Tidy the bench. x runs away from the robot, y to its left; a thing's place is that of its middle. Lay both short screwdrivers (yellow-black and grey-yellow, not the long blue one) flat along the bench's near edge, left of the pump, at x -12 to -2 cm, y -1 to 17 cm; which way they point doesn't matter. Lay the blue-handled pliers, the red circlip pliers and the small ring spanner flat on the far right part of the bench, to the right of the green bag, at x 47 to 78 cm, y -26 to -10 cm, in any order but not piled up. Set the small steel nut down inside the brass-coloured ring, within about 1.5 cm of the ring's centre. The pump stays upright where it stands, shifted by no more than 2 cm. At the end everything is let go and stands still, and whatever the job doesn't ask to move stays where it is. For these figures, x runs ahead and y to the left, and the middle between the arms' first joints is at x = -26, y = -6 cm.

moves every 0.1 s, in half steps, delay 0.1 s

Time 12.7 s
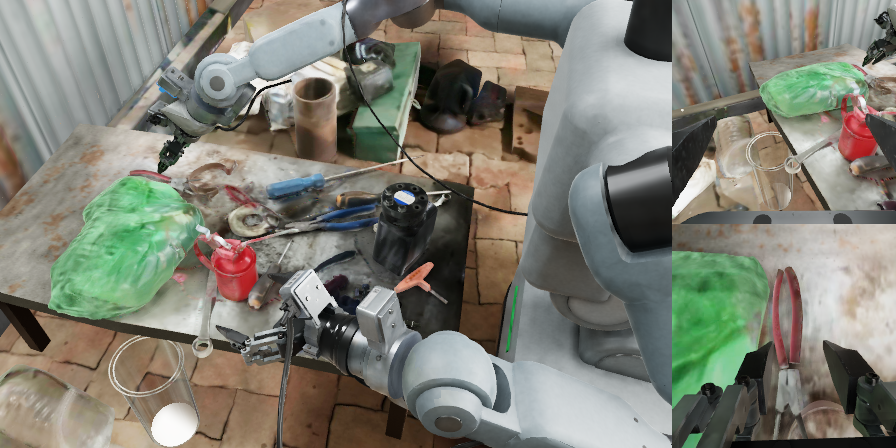C546 R407702485445582518531499595038e531609490 L467653361419526553556503583101e611666304

R571464464499486498500
R571488454499484498500
R574504459499484496500
R573502463499484496500
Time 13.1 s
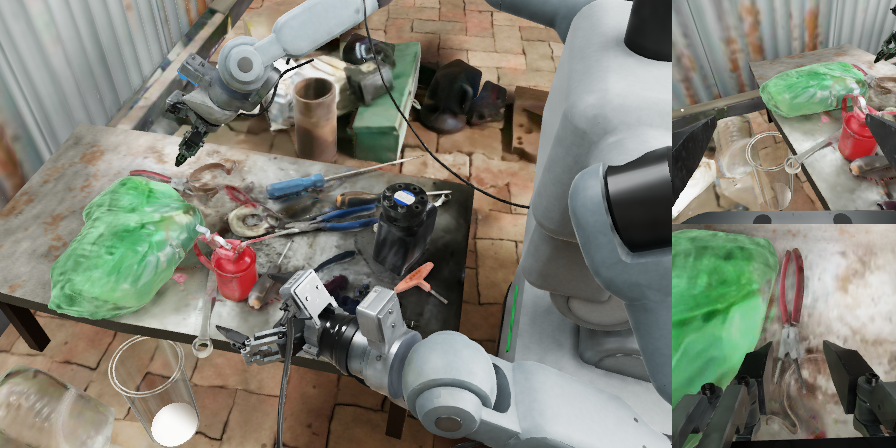C546 R418694481445582514524499597038e538599503 L467653361419526553556503583101e611666304

R572498466500486498500
R572498468500486498500
R573500464500486498500
R572500468500486498500
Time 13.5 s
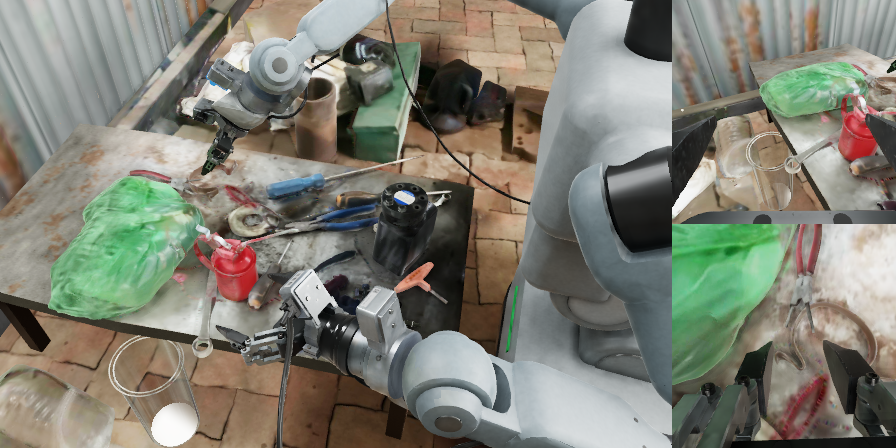C546 R434695474446583508514499599038e545594512 L467653361419526553556503583101e611666304

R574500467500486498500
R574500469500486498500
R572500468500486498500
R572500468500486498500
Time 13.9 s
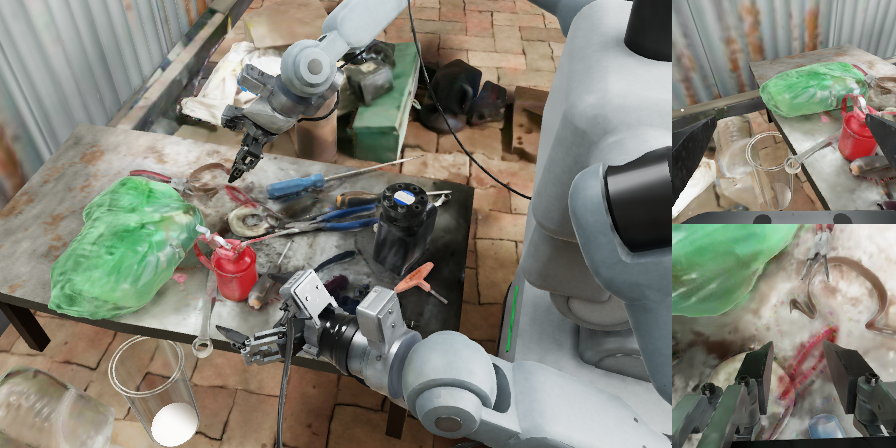C546 R448695469446584503505499600038e551592519 L467653361419526553556503583101e611666304

R574500469500486498505
R574500469500486498505
R571500470500486498500
R571498470500486498500
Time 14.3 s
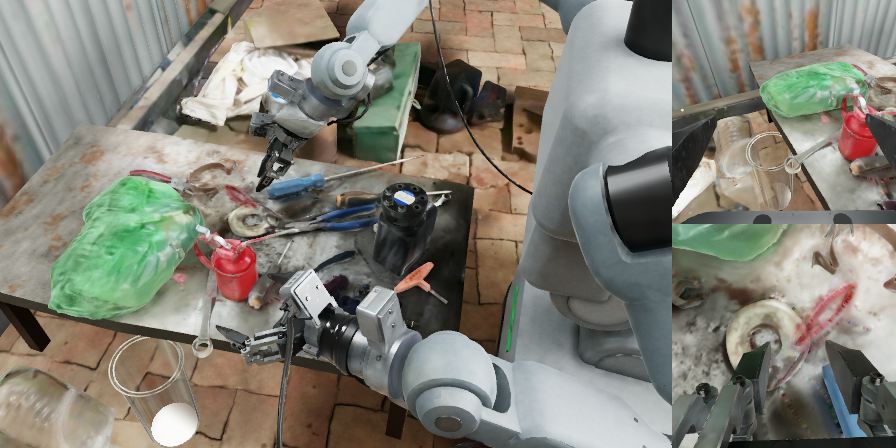C546 R460696464447585499497499600042e556590523 L467653361419526553556503583101e611666304

R573498471501486496500
R573500471500486498500
R571502470500486498500
R568506474499488498500
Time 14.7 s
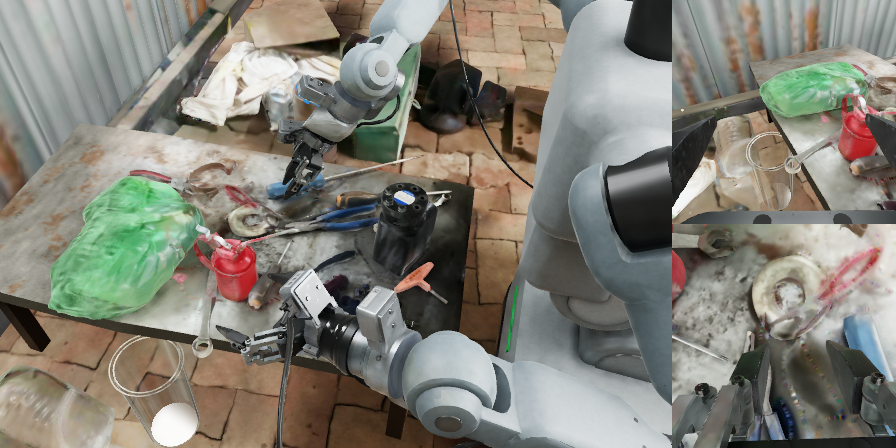C546 R474696459448586495488499599043e562589527 L467653361419526553556503583101e611666304

R558504475500490498500
R546502482500492498500
R531510485500494500500
R520518493
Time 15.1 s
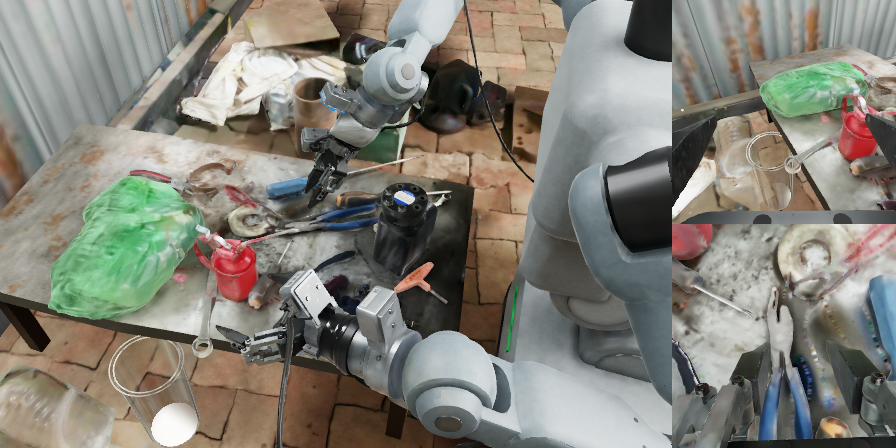C546 R485697454451587491481500598043e565589529 L467653361419526553556503583101e611666304

R518522494500498498500
R514518495
R509514496500496500500
R509514496
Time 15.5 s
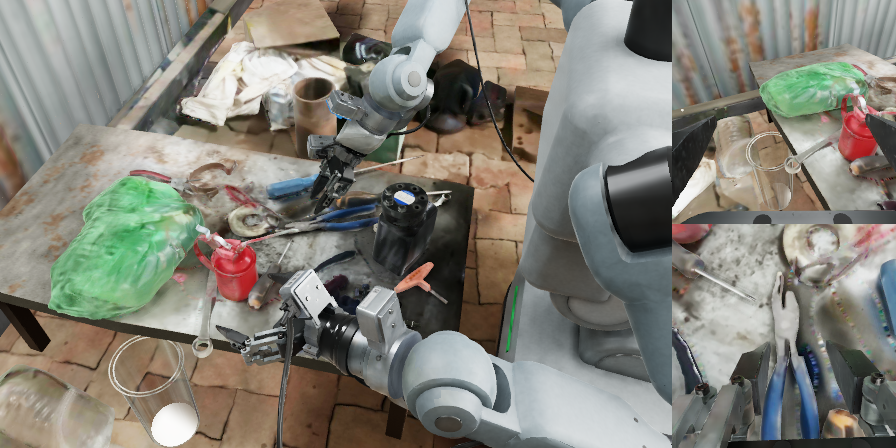C546 R488701453451586490480500598043e565590529 L467653361419526553556503583101e611666304

R511512497
R510512494
R509510496
R505506497
